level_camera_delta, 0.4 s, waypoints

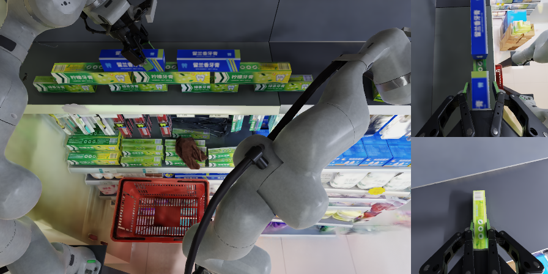R 586 653 636, 15 76 63, 97 0 -24, 30. L -161 556 602, 46 89 -1, 0 -1 -100, 62. Camera 1175, 0 86 51, 100 0 0

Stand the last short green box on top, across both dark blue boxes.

R492461496499492499470 L493460505506496494499
